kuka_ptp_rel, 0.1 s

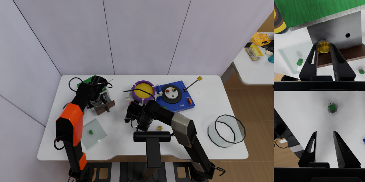R joints 58 126 -123 80 0 -11, 204 0 92, 0 10 -99, 94 -34 -3, 32. L joints -18 105 -101 68 11 -37, 334 256 132, 24 10 -97, 36 -93 0, 24. Camera -81 49 943, 53 -2 -85, -1 -100 2

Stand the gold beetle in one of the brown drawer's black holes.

R: PTP_REL {A1 -0.35, A2 1.30, A3 -1.81, A4 0.57, A5 0.32, A6 -4.62}
L: GRIP(0.0)
